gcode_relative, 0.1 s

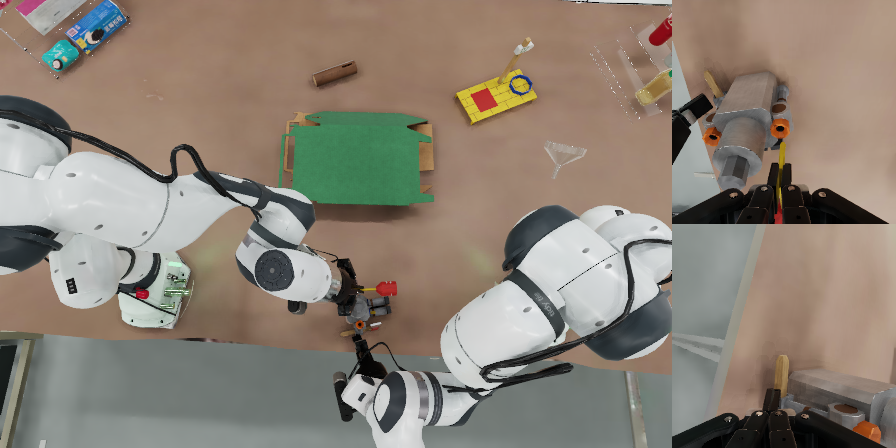R -164 -45 35, 60 24 -76, 73 24 64, 0. L -45 -32 158, 3 -45 -89, 100 6 0, 6. Camera -145 23 1114, 26 0 -96, 5 -100 1

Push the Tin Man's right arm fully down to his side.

T1 G91 G1 X0.0 Y0.0 Z0.0 A0.2 B0.1 C0.0 S0.0
T2 G91 G1 X0.0 Y0.0 Z0.0 A0.0 B0.0 C0.0 S0.5
